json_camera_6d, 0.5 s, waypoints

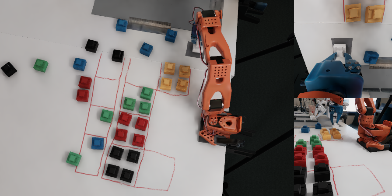R 152 -168 948, 1 30 96, -98 -17 7, 15. Camera 896, 0 -29 -96
{"arm": {"position": [0.152, -0.168, 0.948], "rotation": [-0.182, 0.940, -0.288, -0.983, -0.170, 0.067], "gripper": 0.015}}

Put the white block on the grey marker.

{"arm": {"position": [0.155, -0.168, 0.948], "rotation": [-0.182, 0.940, -0.287, -0.983, -0.170, 0.067], "gripper": 0.028}}
